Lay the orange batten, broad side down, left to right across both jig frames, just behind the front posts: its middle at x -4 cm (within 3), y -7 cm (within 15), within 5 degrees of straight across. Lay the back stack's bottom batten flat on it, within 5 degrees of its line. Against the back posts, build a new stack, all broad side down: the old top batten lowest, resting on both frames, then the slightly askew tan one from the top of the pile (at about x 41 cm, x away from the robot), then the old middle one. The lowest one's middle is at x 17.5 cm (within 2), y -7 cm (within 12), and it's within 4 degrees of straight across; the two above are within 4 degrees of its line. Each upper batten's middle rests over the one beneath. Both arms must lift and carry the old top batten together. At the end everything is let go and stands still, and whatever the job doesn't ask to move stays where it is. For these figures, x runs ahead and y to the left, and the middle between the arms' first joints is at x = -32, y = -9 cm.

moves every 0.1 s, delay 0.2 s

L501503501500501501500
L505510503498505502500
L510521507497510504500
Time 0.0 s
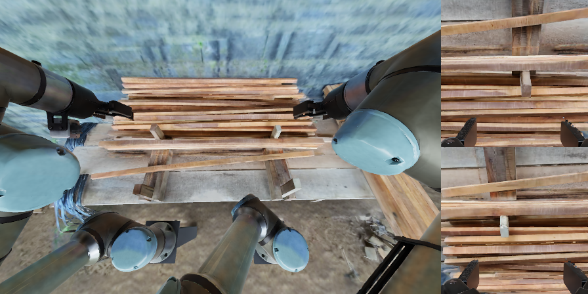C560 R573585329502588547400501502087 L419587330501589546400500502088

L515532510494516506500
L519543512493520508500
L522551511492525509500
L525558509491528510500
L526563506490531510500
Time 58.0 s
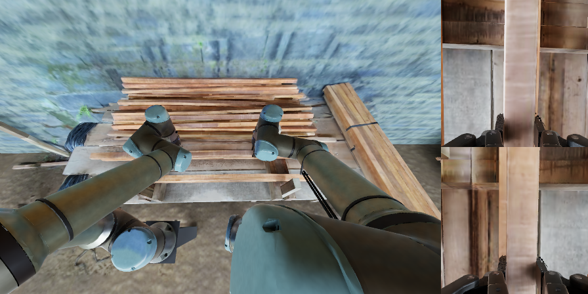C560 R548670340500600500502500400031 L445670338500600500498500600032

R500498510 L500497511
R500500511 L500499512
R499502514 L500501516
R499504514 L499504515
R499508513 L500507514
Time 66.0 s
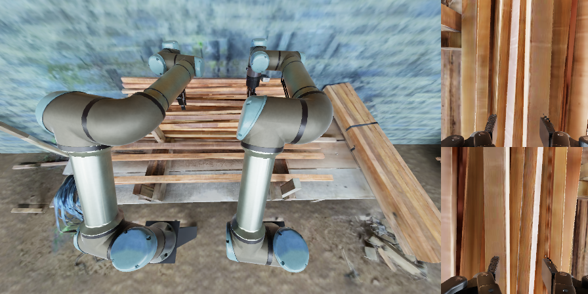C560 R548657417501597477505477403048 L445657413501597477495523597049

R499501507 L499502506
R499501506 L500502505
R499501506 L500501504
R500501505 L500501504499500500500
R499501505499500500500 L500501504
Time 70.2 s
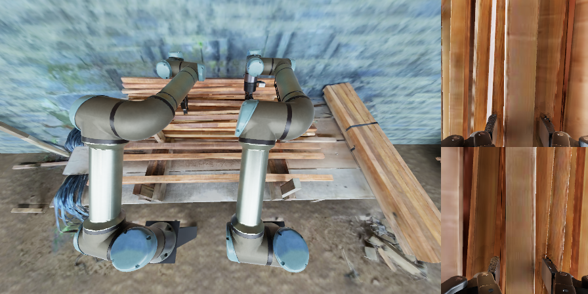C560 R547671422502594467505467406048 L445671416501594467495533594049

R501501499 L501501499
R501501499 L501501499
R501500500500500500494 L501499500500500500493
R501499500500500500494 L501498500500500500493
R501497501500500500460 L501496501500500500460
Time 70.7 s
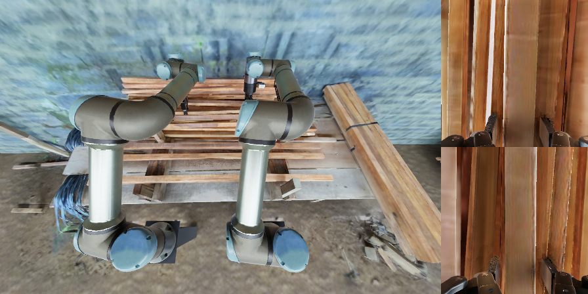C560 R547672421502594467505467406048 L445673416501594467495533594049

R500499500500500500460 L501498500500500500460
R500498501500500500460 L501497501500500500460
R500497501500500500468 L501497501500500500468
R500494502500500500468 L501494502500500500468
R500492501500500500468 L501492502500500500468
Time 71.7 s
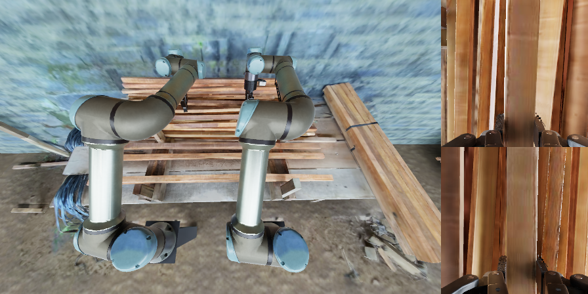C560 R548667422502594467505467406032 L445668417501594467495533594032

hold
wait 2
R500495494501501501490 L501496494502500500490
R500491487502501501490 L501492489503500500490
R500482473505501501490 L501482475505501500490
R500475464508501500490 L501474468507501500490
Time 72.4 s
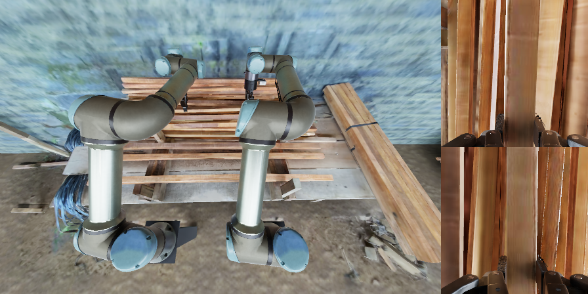C560 R548667421501595468505468406032 L445667416501595468495532595032

R500469454509501500490 L501468458509501500490
R501466451510501500490 L501467456510501500490
R501466449510501501490 L501466454510501501490
R501466449510501501490 L501465454510502501490
R500467452509501500490 L501467456510501501490
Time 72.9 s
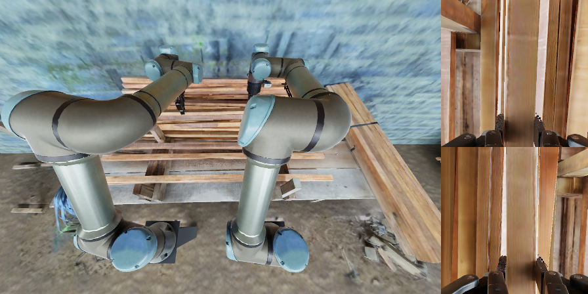C560 R548655403501598480503480402032 L445656400501598479497521598032

R500468454509501500490 L501469458509502500490
R500476464507501500490 L501476468507501500490
R500482473506501501490 L501481476505501500490
R500491487 L501491489503500500490
R500496494 L501495495
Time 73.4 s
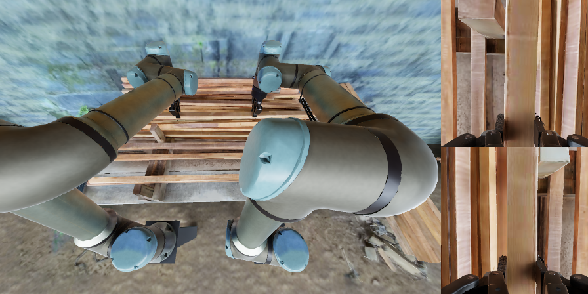C560 R548642383500600493502493400031 L445642382500600493499507600032

hold
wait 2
R500500494 L501500494
R500500489 L501500489
R500500485 L501500485
R500500485 L501500485
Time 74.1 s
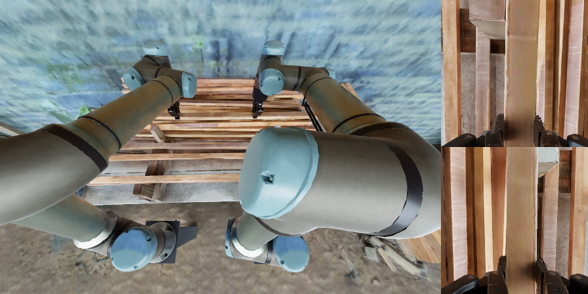C560 R548641380500600495501495400031 L445641379500600494499506600032

R500500484 L501500485
R500500484 L501500485
R500500484 L501500485
R500500484 L501500484
R500500484 L501500484
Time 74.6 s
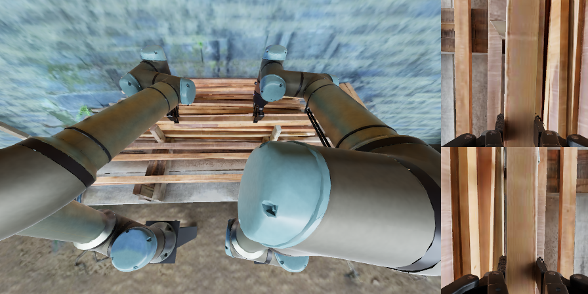C560 R548641373500600495501495400031 L445641372500600494499506600032

R500500484 L501500484
R501500484 L501500485
R501500484 L501500485
R500501485 L501501485
R500502485 L501501485
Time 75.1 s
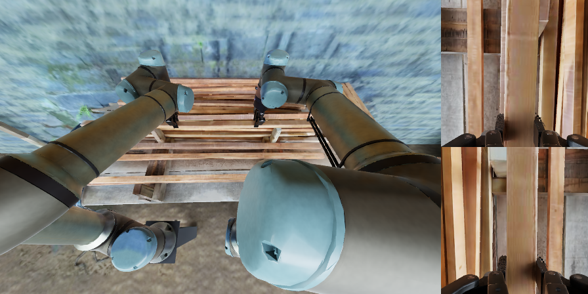C560 R548641366500600495501495400031 L445641365500600494499506600032

R500503485 L501503485
R501505485 L501505486
R500508487 L501508487
R500510488 L501510489
R500512492 L501512492
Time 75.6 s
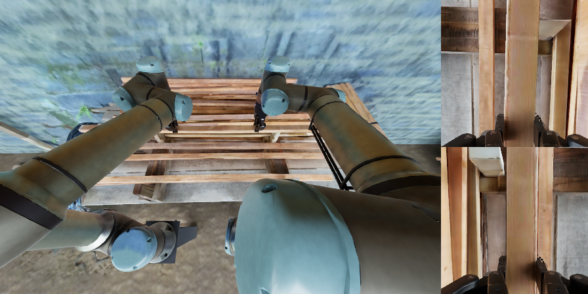C560 R548642359500600495501495400031 L445643358500600495499505600032

R500514494 L501513494
R500515497 L501514497
R500517498 L501515499
R500516500 L501516501
R500517500 L501516501
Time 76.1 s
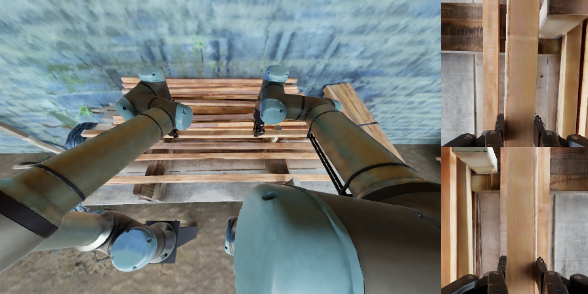C560 R547648356500600495501495400031 L445648355500600495499505600032

R500516500 L501516501
R500517501 L501516501
R500517501 L500516501
R500517501 L500516501
R500516500 L500516501
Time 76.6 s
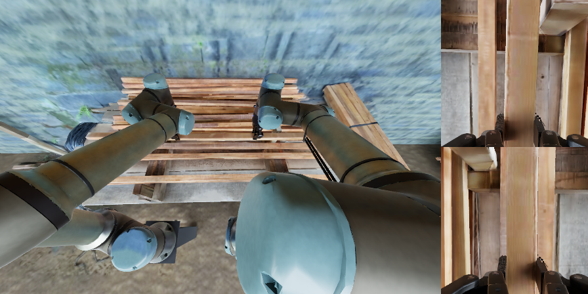C560 R548655356500600495501495400031 L445656355500600495499505600032

R500516500 L500516501
R500516500 L500516501
R500517501 L500516501
R500517501 L500516501
R500516501 L500515501
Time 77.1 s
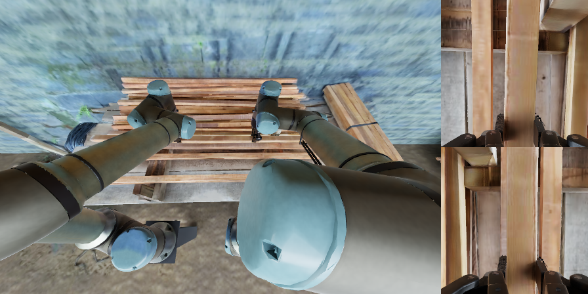C560 R548663357500600495501495400031 L445662356500600495499505600032

R499511500 L500510501
R499510501 L500509501
R499510501 L500510502
R500511502 L500511502
R500510501 L500510502
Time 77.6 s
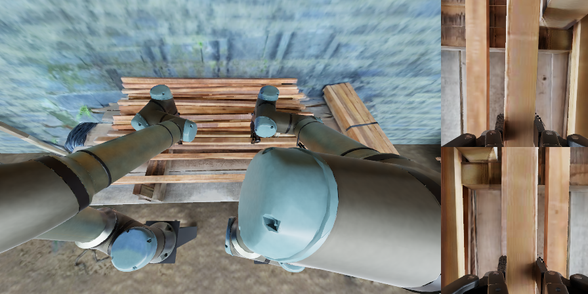C560 R548668357500600495501495400031 L445668356500600495499505600032

R499509501 L500509501
R499509501 L499509501
R499508501 L499508501
R500507500 L500507501
R500507500 L500507500
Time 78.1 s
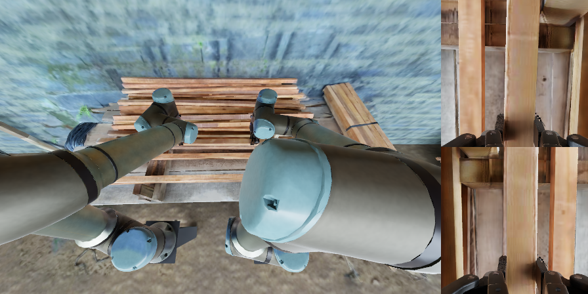C560 R548672358500600495501495400031 L445672357500600495499505600032

R500506500 L500506500
R500506500 L500506500
R500505499 L500505500
R500505499 L500505500
R500504500 L500504500
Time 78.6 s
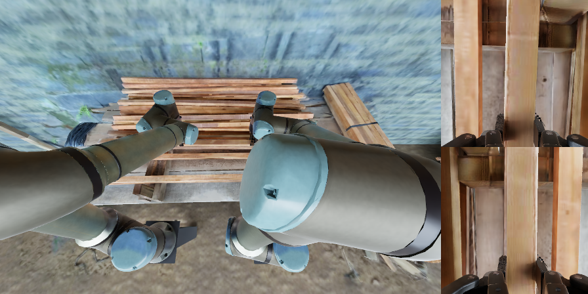C560 R548675358500600495501495400031 L445674357500600495499505600032

R500504500 L500504500
R500504500 L500504500
R500504500 L500504500
R500503499 L500504500
R500503499 L500503500
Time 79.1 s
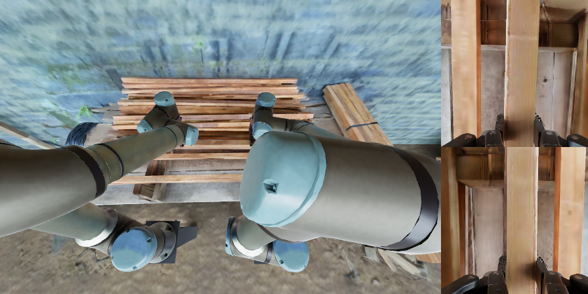C560 R548676358500600495501495400031 L445676357500600495499505600032

R500503499 L500503500
R500504500 L500503500
R500504500 L500504500
R500504500 L500504499
R500503499 L500504499
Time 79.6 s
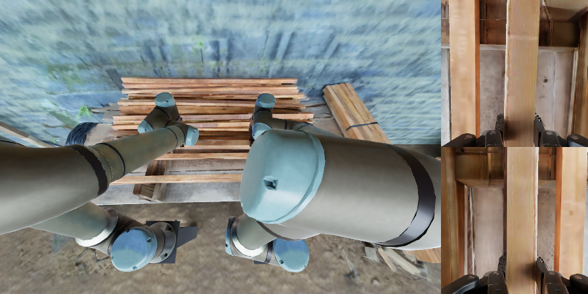C560 R548678358500600495501495400031 L445677357500600495499505600032

R500503499 L500503499
R500502500 L500502500
hold
hold
hold
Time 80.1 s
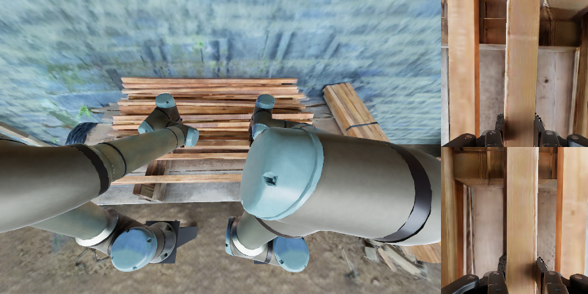C560 R548679358500600495501495400031 L445678357500600495499505600032

hold
R500500500499500499517 L500500500500500500517
R500500500499500499517 L500500500500500500517
R500499500500500500517 L500499500500500500517
R500499500500500500511 L500499500500500500511
R500492500 L500492500
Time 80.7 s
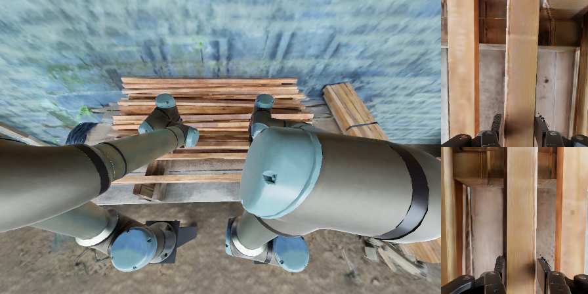C560 R548679358500600494501494400042 L445678357500600495499505600044

R500485500 L500485500
R501475489502500500500 L500474489501500500500
R501470478 L500469477502500500500
R501469465503500500500 L500468464503500500500
R500471462503500500500 L500471459504500500500
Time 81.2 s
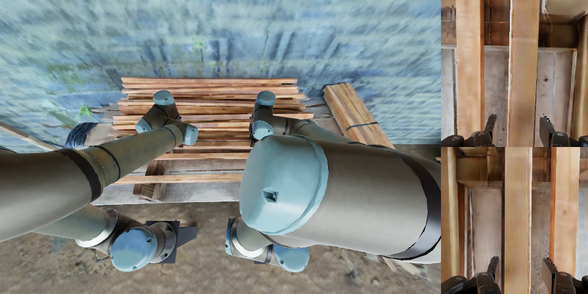C560 R548673356500600495501495400048 L445672355500600495499505600049

R500479467503500501500 L500479465503500500500
R500484475503500501500 L500484474
R500493488 L499493488
R500497495 L499497494
hold
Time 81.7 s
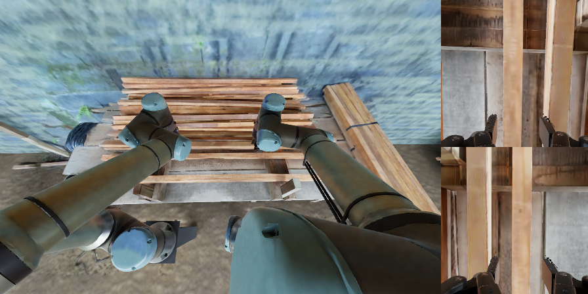C560 R548662342500600500501500400048 L445661341501600499499501600049

hold
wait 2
R500504500 L500505500
R500508500 L500509500
R500512499 L500514500
R500513499 L500514500
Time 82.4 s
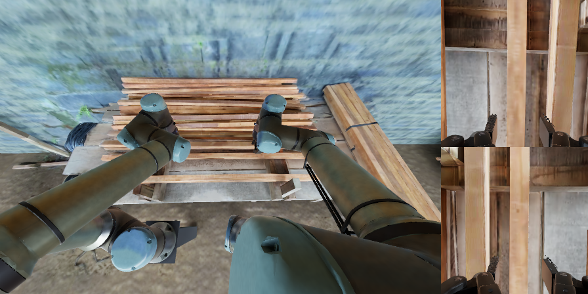C560 R548663342500600500501500400048 L445662340500600499499501600049

R500514499 L500515500
R500514499 L500515500
R500514499 L500515500
R500514499 L500515500
R500514499 L500515500
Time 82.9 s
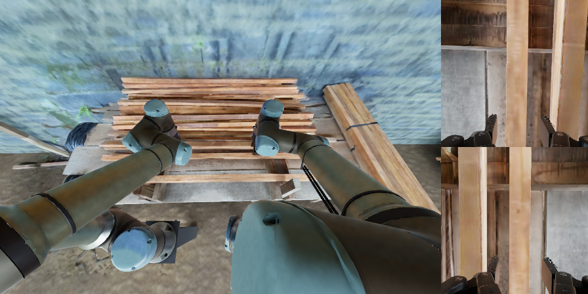C560 R548668342500600500501500400048 L445668340500600499499501600049

R500514499 L500515500
R500514499 L500515500
R500514499 L500515500
R499514499 L500515500
R499515499 L500514500
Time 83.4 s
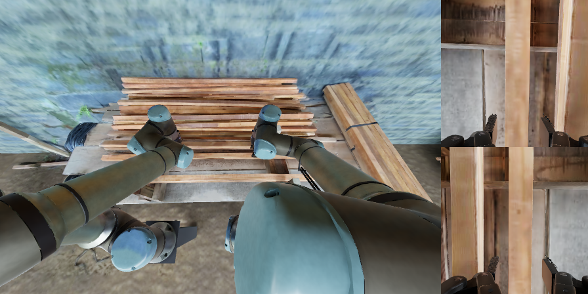C560 R548674342500600500501500400048 L445675340500600499499501600049

R499510499 L500509500
R500509499 L500509500
R500509499 L500509500
R500508499 L500509499
R500505499 L500505500
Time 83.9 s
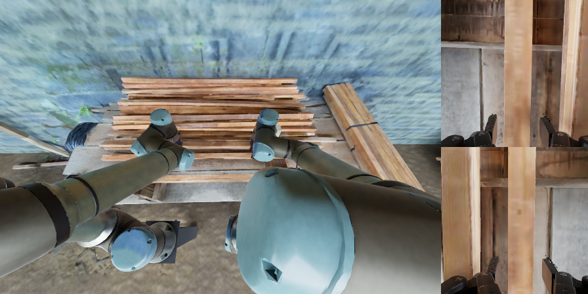C560 R548679342500600500501500400048 L445680340500600499499501600049

R500503499 L500503500
R500504499 L500503500
R500504499 L500503500
R500504499 L500504500
R500504499 L500504500
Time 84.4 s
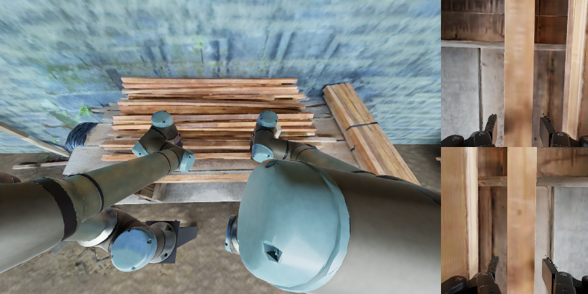C560 R548682342500600500501500400048 L445682340500600499499501600049

R499504499 L500504500
R499504499 L500504500
R499505499 L500505500
R500505499 L500505500
R500506499 L500505500
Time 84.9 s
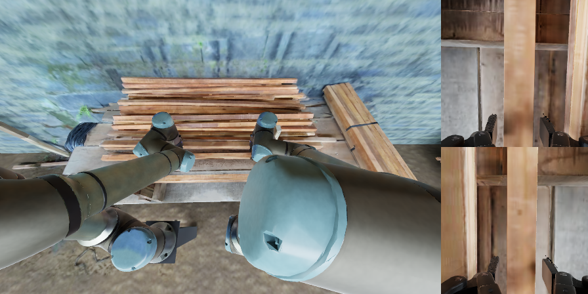C560 R548683342500600500501500400048 L445684340500600499499501600049

R500506499 L500505500
R500504499499500500493 L500503500501500500493
R500501499499500500493 L500501500501500500493
R500499500500500500460 L501499500501500500460
R500498500500500500460 L501498501500500500460
